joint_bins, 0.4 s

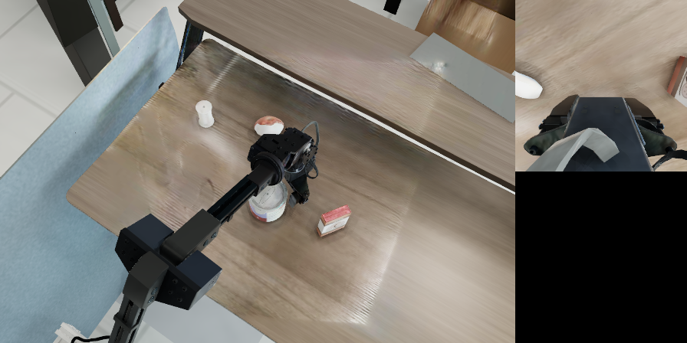R joints -2 37 -15 0 69 21, 422 -18 34, -1 1 -100, -40 -91 -1, 49. Camera 125 -160 765, 36 25 -90, 57 -82 0

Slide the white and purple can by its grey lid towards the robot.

135 100 177 128 106 128 254
